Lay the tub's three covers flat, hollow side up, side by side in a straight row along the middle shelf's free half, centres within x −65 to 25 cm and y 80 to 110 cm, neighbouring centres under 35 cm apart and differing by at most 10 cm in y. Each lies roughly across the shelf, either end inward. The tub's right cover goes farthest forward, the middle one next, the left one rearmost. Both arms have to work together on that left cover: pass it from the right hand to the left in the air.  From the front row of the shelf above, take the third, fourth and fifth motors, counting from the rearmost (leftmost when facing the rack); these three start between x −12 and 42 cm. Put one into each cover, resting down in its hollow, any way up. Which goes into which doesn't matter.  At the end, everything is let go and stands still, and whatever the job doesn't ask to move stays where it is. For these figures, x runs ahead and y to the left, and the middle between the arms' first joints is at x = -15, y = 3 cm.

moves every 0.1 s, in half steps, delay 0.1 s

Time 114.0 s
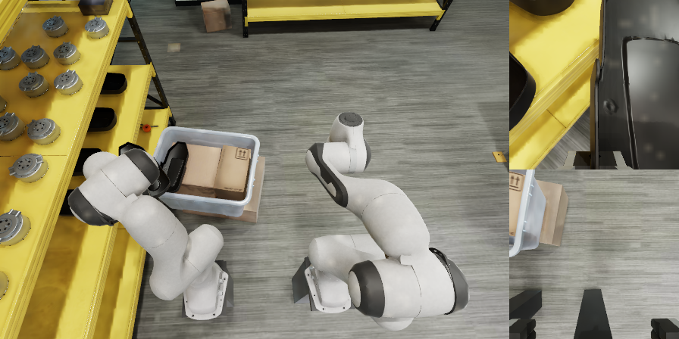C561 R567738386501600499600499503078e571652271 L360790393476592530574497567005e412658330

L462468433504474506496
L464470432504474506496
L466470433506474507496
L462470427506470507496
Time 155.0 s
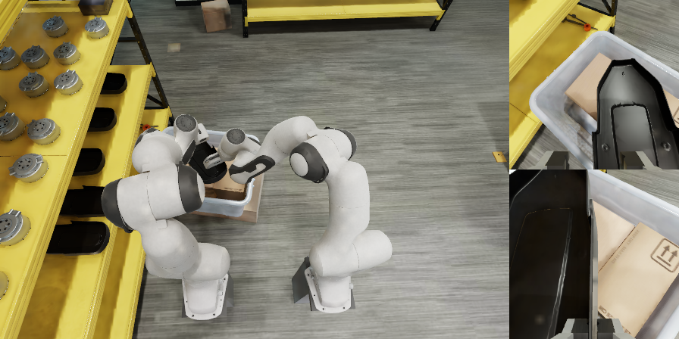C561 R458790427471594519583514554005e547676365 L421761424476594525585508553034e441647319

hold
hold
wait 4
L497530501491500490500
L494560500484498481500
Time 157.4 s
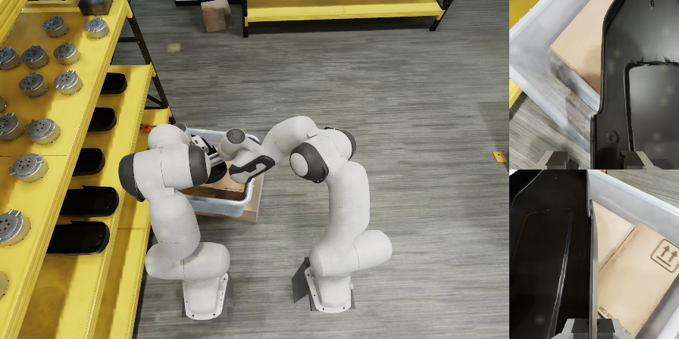C561 R458790427471594519583514554005e547676365 L422789420497600504583500556034e442655341

L493534512
L493528512
L495524513
L495522513
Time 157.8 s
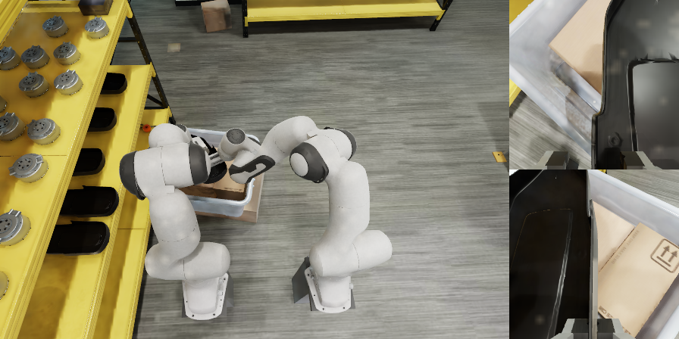C561 R458790427471594519583514554005e547676365 L421791420497600504582500557034e441656342

L495522513
L494522510
L495518507
L498510506
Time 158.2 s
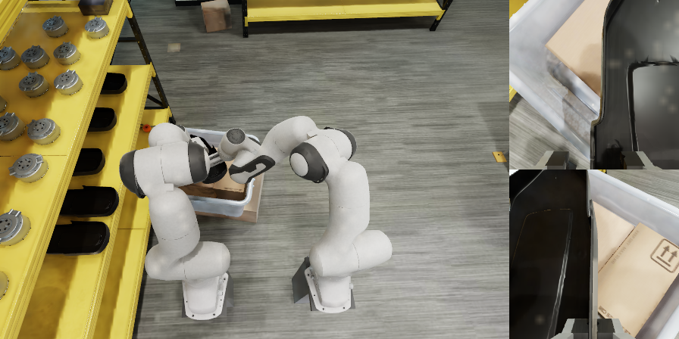C561 R458790427471594519583514554005e547676365 L421793421499600505583498556034e441657344

hold
L502496501
L503492499
L501494496
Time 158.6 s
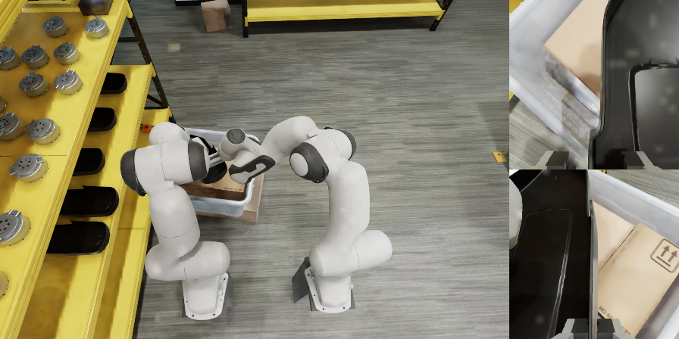C561 R458790427471594519583514554005e547676365 L421794422499600505583498556034e440658345

L501494496
L501494496
L501494496
L501494496
L501494496
L501494496
L501494496
L501494496
L501494496
L502496494
L502498494
L501500492
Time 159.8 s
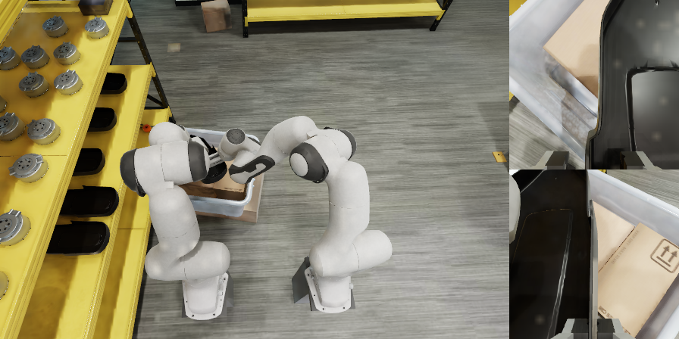C561 R458790427471594519583514554005e547676365 L421793422499600506583498556034e440658345

L501500492
L502500494
hold
L500500500500500500466
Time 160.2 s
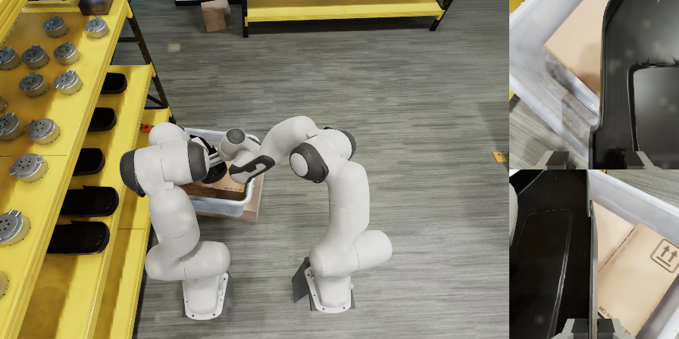C561 R458790427471594519583514554005e547676365 L421794421499600505583498556034e440658345

L499500502500500500466
L499500502500500500481
hold
hold
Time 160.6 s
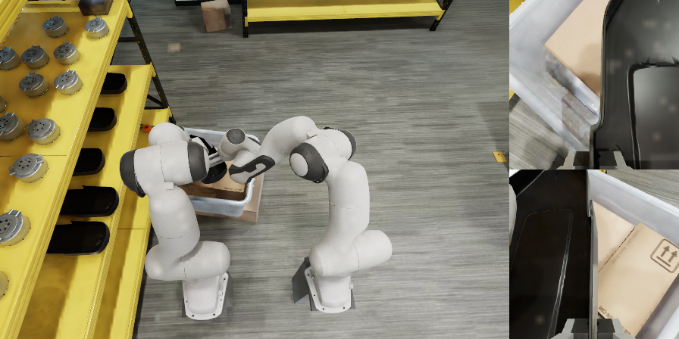C561 R458790427471594519583514554005e547676365 L421793421499600505583498556005e440658344

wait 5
R500502500500500500540
R500502500500500500540
R500502500500500500540
R501504498499500497522
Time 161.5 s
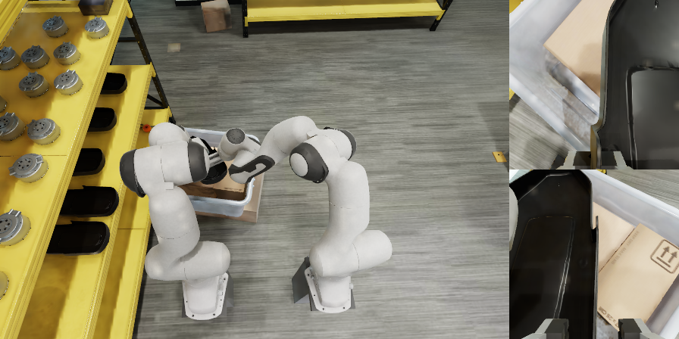C561 R458790427471594519583514554051e547676365 L421793421499600505583498556005e440658344

R501504496499500497505
R501504498
hold
hold
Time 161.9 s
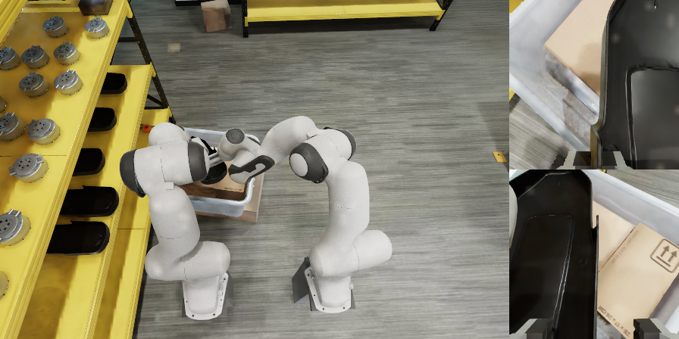C561 R458790427472594519583514554054e547676365 L421793421499600505583498556005e440658344

hold
hold
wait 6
R511480504499500502524
R523460511499500502524
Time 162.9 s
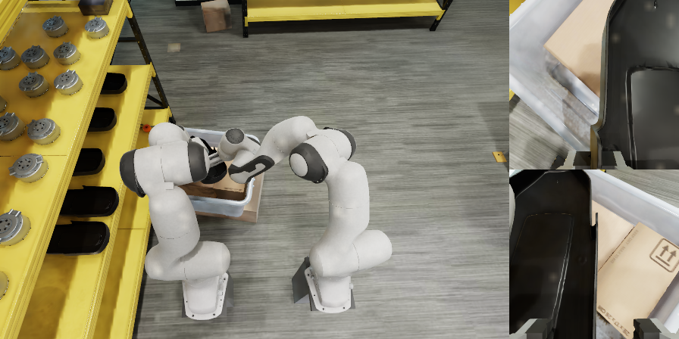C561 R458790427472594519583514553066e547675365 L421793421499600505583498556005e440658344

R535440516500500500511
R547424518
R559422514503498497500 L474500485501498503496
R569426506504498495500 L446498472501494503496
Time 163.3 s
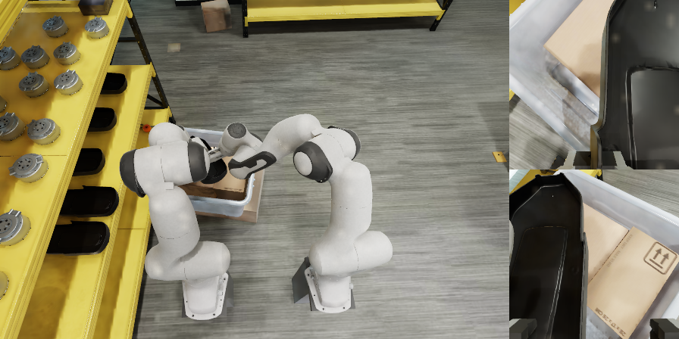C561 R461783432472594520585514551076e550673364 L420793421499600505583498556005e440658344

R576434498505498493500 L424496457502492505496
R565452487502496494500 L434496459503494503496
R570454485503496493500 L431494451503496503496
R574454486505498493500 L431490447503496503496
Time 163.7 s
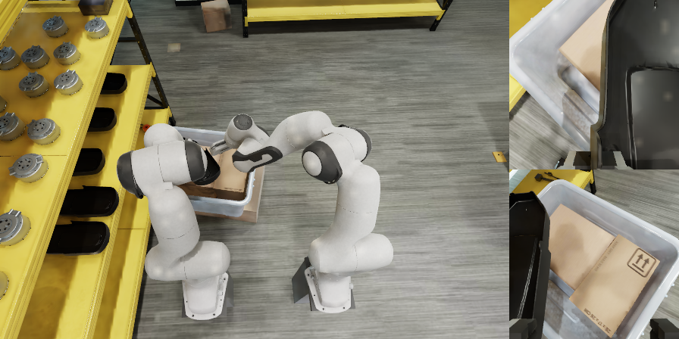C561 R468775435474594522586512550076e555667360 L410794418496600506579499561005e438658344

R584448490506498491500 L422486441503496503496
R572456485505498493500 L438484450
R576454487506498491500 L437482447503498503496
R579452486506498491500 L435482447505496504496
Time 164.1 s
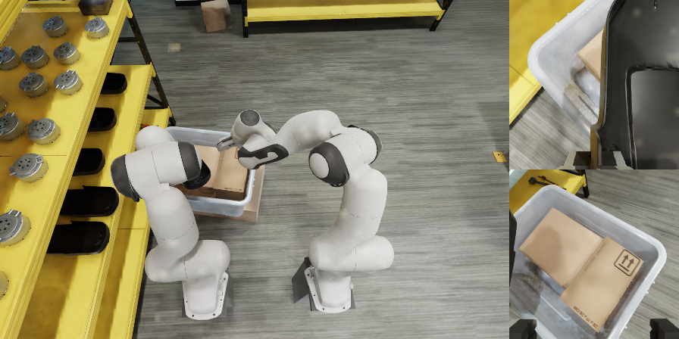C561 R477769437476594525587509548076e559663355 L399793412494600506577500564005e435657342

R584450488506500490500 L426484441505496504496
R572458485504498491500 L441486449
R575458484504498489500 L440486446503498503496
R577456485504498489500 L438484444503496503496
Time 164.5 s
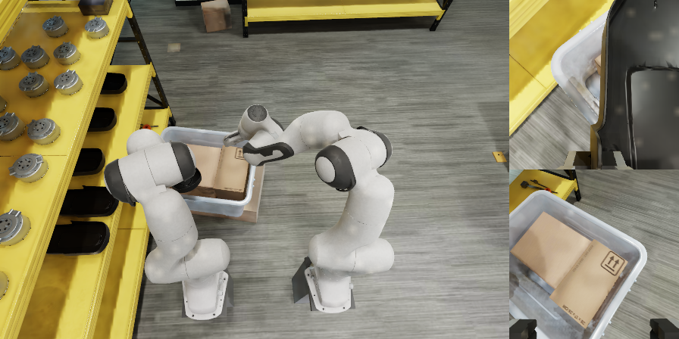C561 R485762439479594528588506546076e562658350 L389792407492599508574501567005e432656340

R582454487506500490500 L430484438505494504496
R572462485506498490500 L446486446503496503496
R553476480504498491500 L445486442505496504496
R534492475501496492500 L445486438505496504496
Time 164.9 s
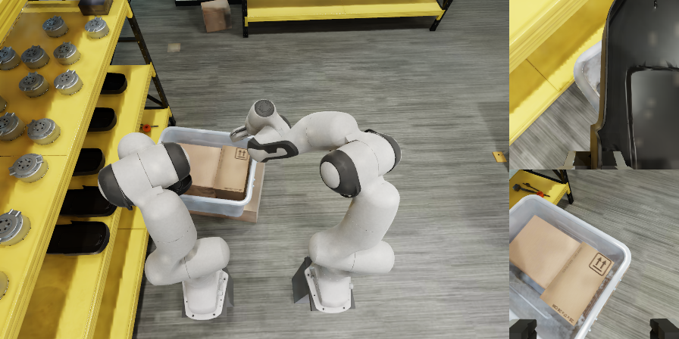C561 R493756441483594531590502544076e563655345 L378791400489599508570502571005e429656338

R522500472500494494500 L437486430505494504496
R518504475500494496500 L451486440503496503496
R520502478500494496500 L450486435505494504496
R521502480500494496500 L451486433505494504496
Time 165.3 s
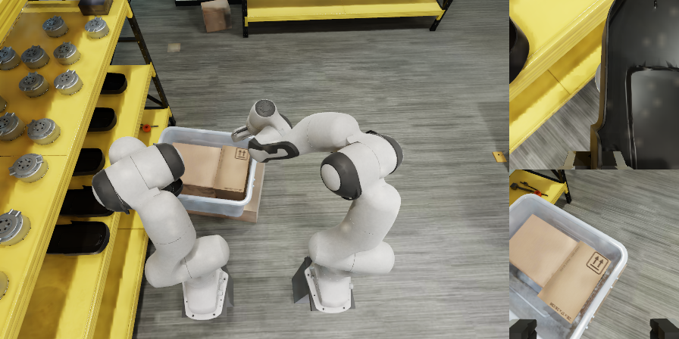C561 R494756439483594530589502545076e564654343 L369791393486599509567503574005e426655336

R519500484 L446486425507492505496
R513498488 L458488436505496504496
R507496492 L458488432505494504496
R501496496 L457488429505494504496
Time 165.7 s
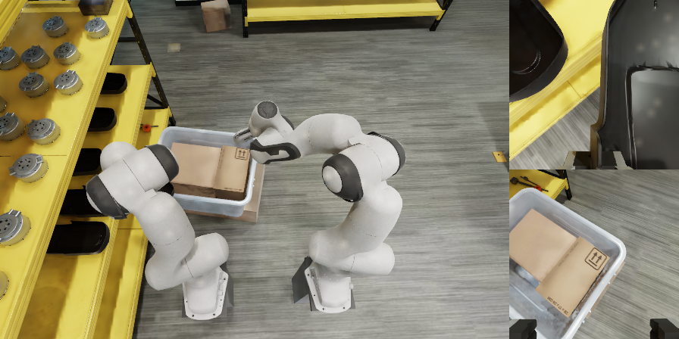C561 R496756437484594530588500547076e564653341 L360790384483598510562503578005e423655334

L452486421505492504496
L464488434505494504496
R499502504 L467488431505494504496
R499502504 L469488430507492505496
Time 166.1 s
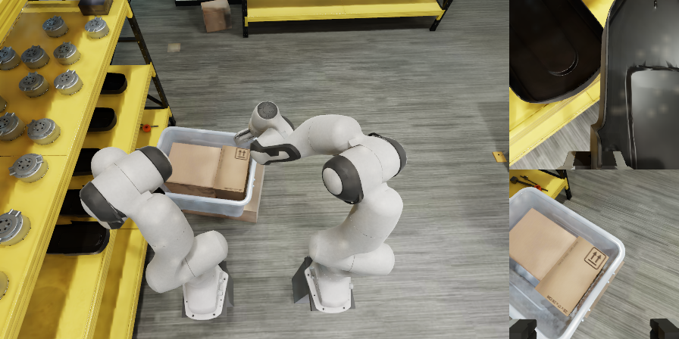C561 R496756437485594530588499547076e564652340 L351790374480597510557504582005e420655331

R499502504 L464488421507490505496
R497502503 L474488436505494504496
R497502503 L473488431507494505496
R497502503 L475488428506492507496
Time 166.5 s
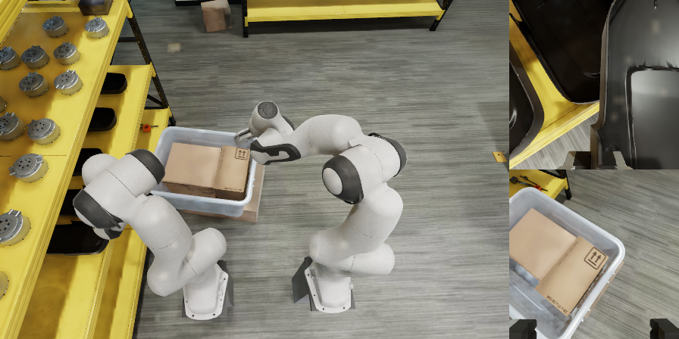C561 R496756437485594530588500547076e564652340 L345789365476597511552503585005e416655327

R497502503 L472488418506490507496
R497502503 L480488432504494506496
R497502503 L481488428504492506496
R497502503 L480488425506490507496
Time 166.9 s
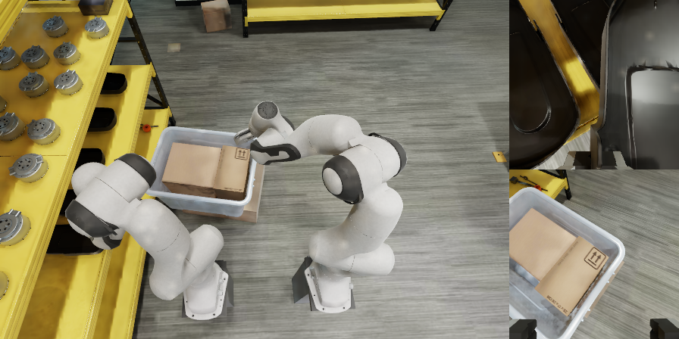C561 R496756437485594530588500547076e564652340 L339789354473596511546503589005e412655322

R497502503 L477488416508488507496
R497502503 L485488430506492507496
R497502503 L485488423504492506496
R497502503 L486490421503490508496
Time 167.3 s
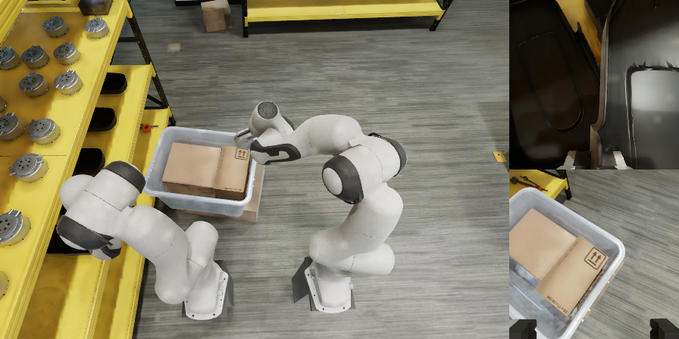C561 R496756437485594530588500547076e564652340 L334789343469594512539501592005e408655316

R497502503 L486490415505490509496
R497502503 L492492432503494508496
L492494426503492508496
L492496422503490508496
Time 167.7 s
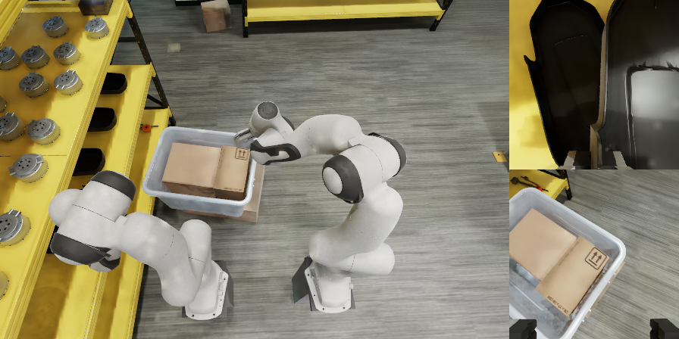C561 R496756437484594530588500547076e564653341 L330788331464593511531501595005e406655308

L492498417505488509496
L496500434504490506496
L498504433506488507496
L498506433508486507496
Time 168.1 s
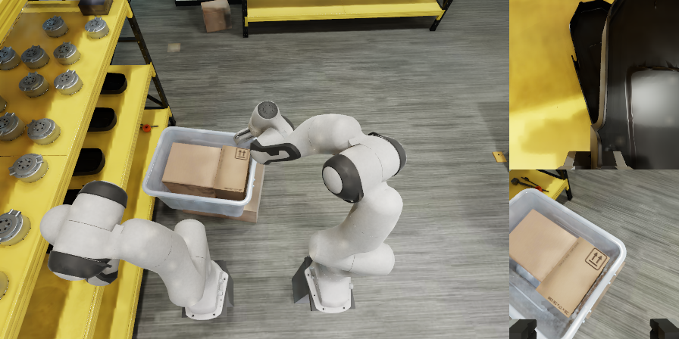C561 R496756437484594530588500547076e564653341 L328787319460591509525501597005e405655301

L498508424510484508496
L500510440508488507496
L499512437508488507496
L497514437510486508496
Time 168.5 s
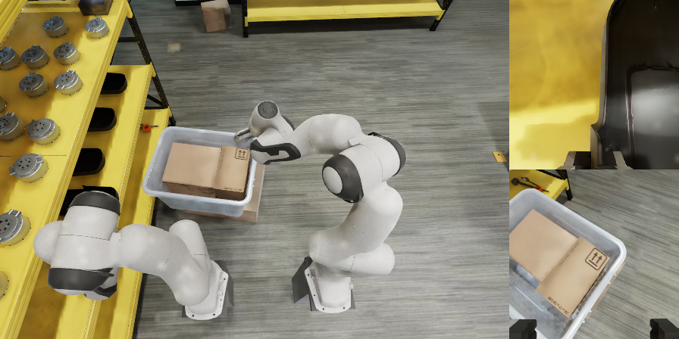C561 R496756437484594530588500547076e564653341 L327787306456589507517500599005e405655294

L496514428512484509496
L499514444510488506496
L496514440510486508496
L490514438512486509496
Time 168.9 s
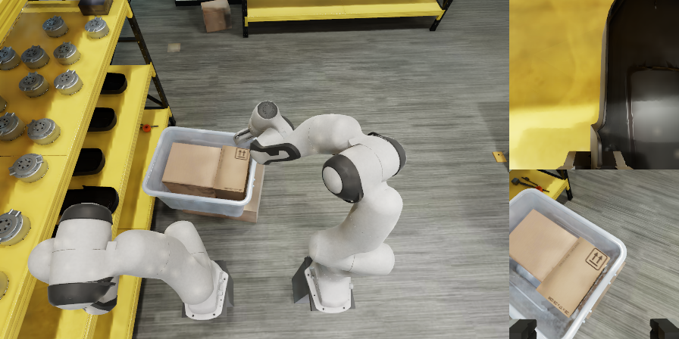C561 R496756437484594530588500547076e564653341 L326787294452588505508499600005e404657288

L482514431513484511496
L483514446512488509496
L459524456510490508496
L437534469510492508496
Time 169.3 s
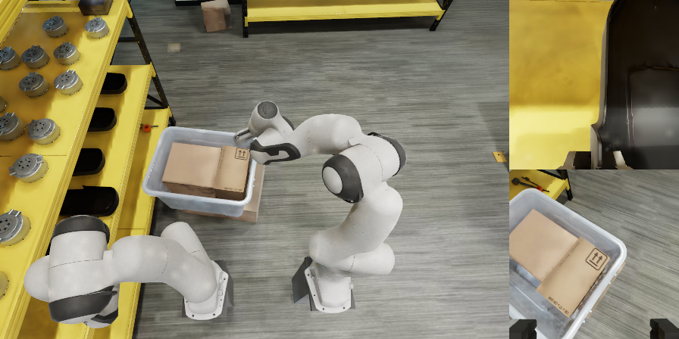C561 R496756437484594530588500547076e564653341 L325788283448586503500496600005e402659282

L418542474510494508496
L432540482509496506496
L427548489507498505496
L428552497505500504496
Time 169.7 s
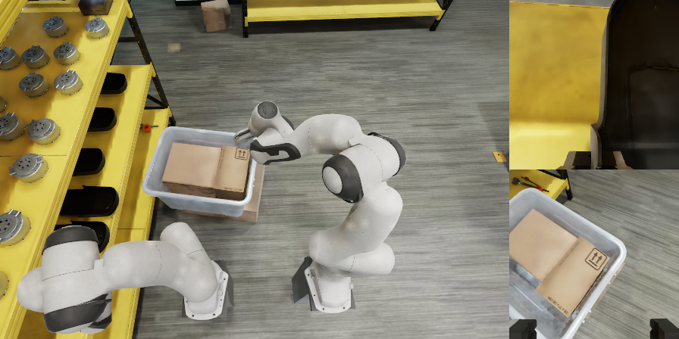C561 R496756437484594530588500547076e564653341 L315791280446584503497494600005e397664278

L428552504
L431550507
L450540508
L464540505
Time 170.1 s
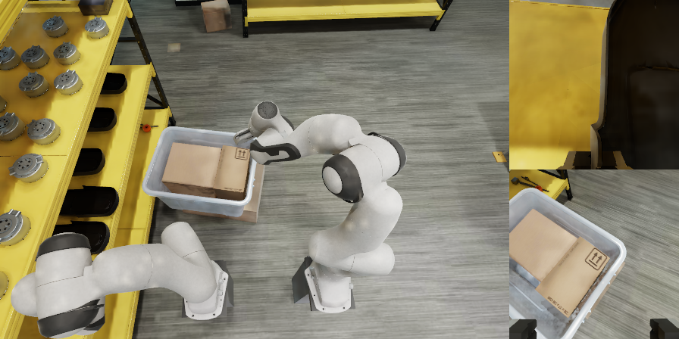C561 R496756437484594530588500547076e564653341 L307796280445583504497493600005e391670276

L475540503
L480540501
L482540502
L483538504
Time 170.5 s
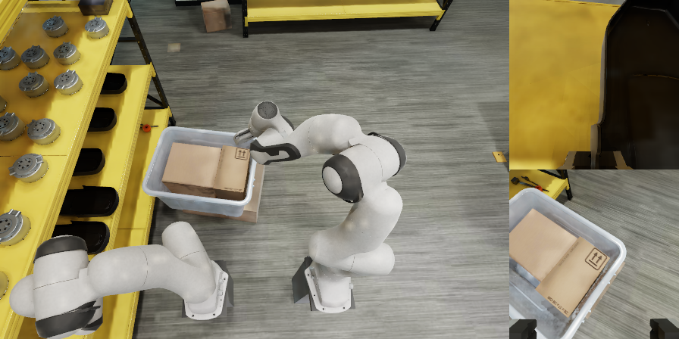C561 R496756437484594530588500547076e564653341 L305800280445584504497493600005e387674276

L485536505
L485534505
L486534503
L486528503
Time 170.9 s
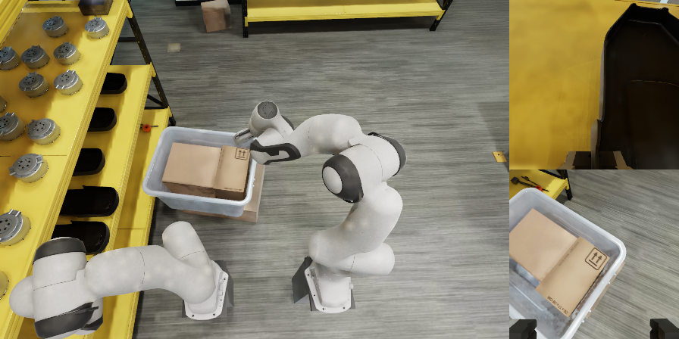C561 R496756437484594530588500547076e564653341 L304803280446584505497493600005e385676275

L488524502
L490518503
L492514503
L492514503
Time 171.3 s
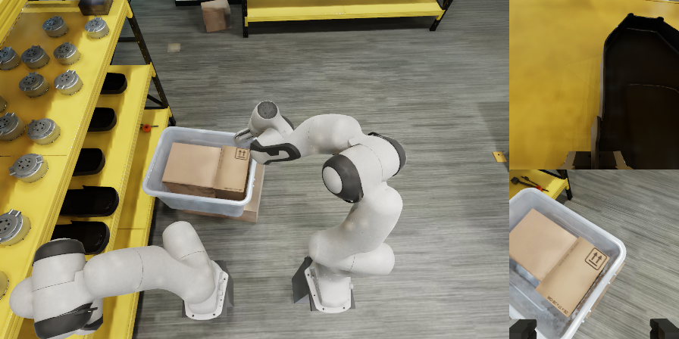C561 R496756437484594530588500547076e564653341 L303804280446584505497492600005e384678275

L492512503e492516488
L495512502
L496510505
L498506506
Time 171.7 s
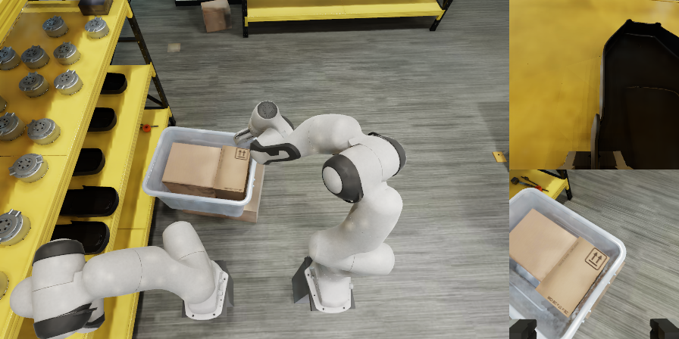C561 R496756437484594530588500547076e564653341 L302806280445583504497494600005e383679275

hold
hold
L503500497
L503500497
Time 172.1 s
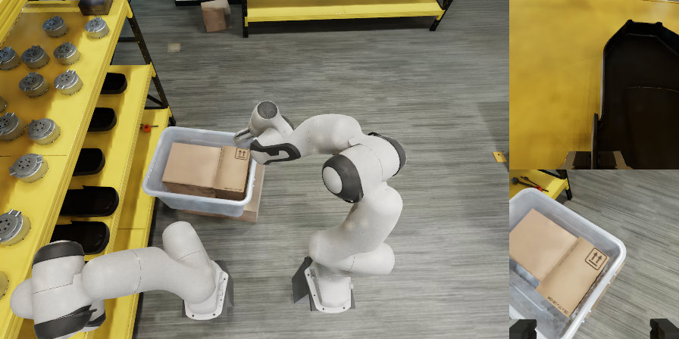C561 R496756437484594530588500547076e564653341 L302806280445583505498493600005e383680274

L503500497
hold
hold
hold
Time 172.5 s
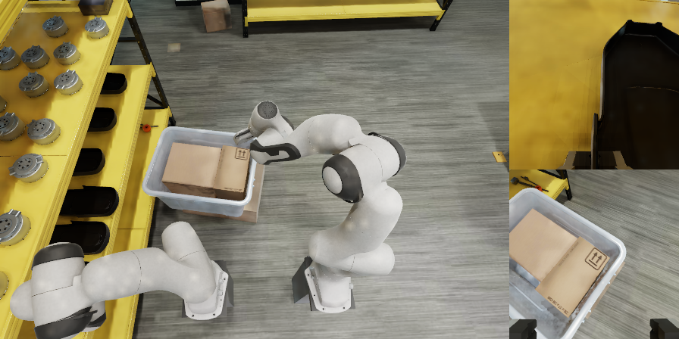C561 R496756437484594530588500547076e564653341 L302806280445583505498493600005e383680273

hold
L502500501501500498526
L502500501501500498526
L502500501501500498522
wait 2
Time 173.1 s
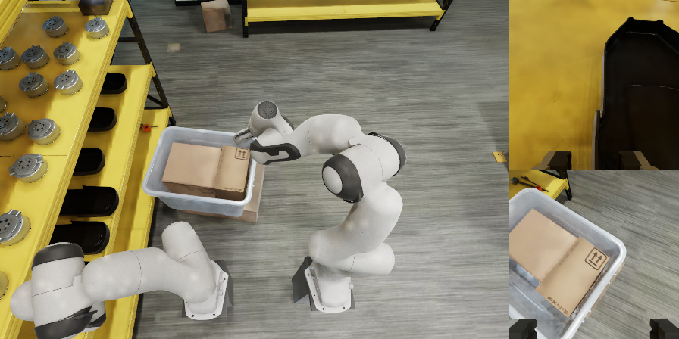C561 R496756437484594530588500547076e564653341 L302807280445584505498492600031e383679273

L500496500
L500496500
L500496500
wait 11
L514472501
L528448500
L558426501
L585412501
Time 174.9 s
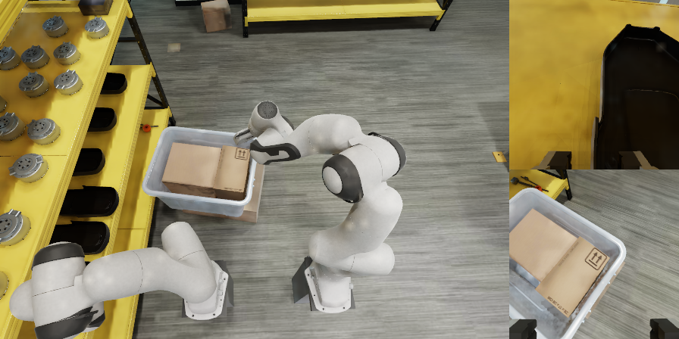C561 R496756437484594530588500547076e564653341 L303802280444583505498492600031e387676273

L604418502
L614430504
L616442505
L592460506
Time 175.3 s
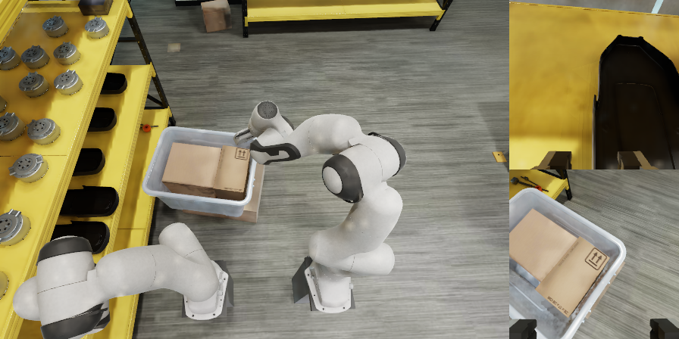C561 R496756437484594530588500547076e564653341 L316791279445584505499493600031e397665274

L597450525502498501540
L605436544502498501540
L595430565500500500534
L583428573498500499512
